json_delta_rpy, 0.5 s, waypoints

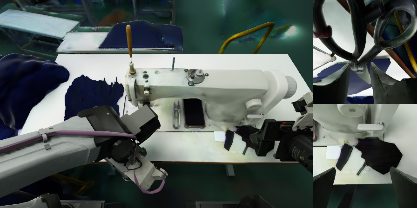R 202 -334 136, 80 -2 -60, 0 -100 2, 87. L 176 105 63, 2 5 -100, -80 59 1, 31. Camera 52 -19 558, 52 1 -86, 1 -100 -1

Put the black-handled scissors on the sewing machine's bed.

{"left": {"position": {"x": 46.1, "y": -168.9, "z": -10.9}, "rotation": {"roll": 0.7, "pitch": -1.4, "yaw": -23.8}, "grip": 0.00}}
